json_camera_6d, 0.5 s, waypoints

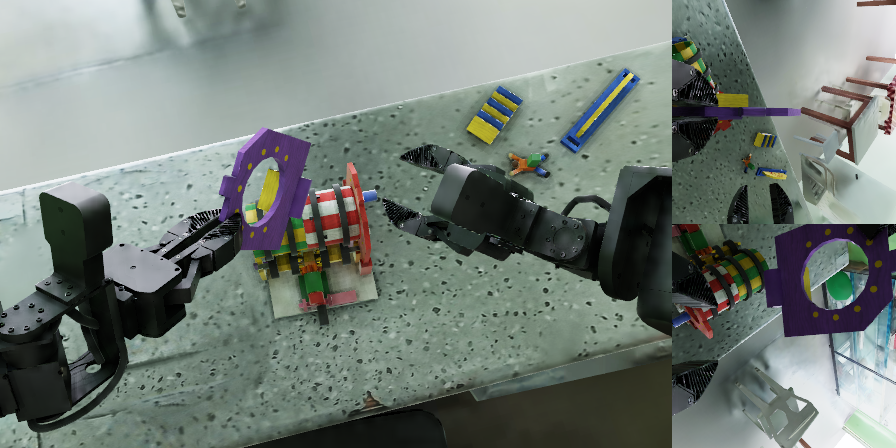R 79 -48 736, -59 -30 75, 38 -92 -6, 47. L -118 2 676, 50 -45 74, 86 31 -40, 8. Camera 1018, 0 -31 -95
{"right": {"position": [0.079, -0.048, 0.736], "rotation": [-0.714, -0.252, -0.654, 0.383, -0.922, -0.063], "gripper": 0.047}, "left": {"position": [-0.118, 0.002, 0.676], "rotation": [0.043, -0.837, -0.545, 0.862, 0.306, -0.403], "gripper": 0.008}}

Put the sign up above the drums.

{"right": {"position": [0.232, -0.038, 0.837], "rotation": [-0.798, -0.253, -0.547, 0.142, -0.961, 0.239], "gripper": 0.048}, "left": {"position": [-0.232, 0.011, 0.690], "rotation": [-0.459, -0.846, -0.272, 0.769, -0.225, -0.598], "gripper": 0.000}}
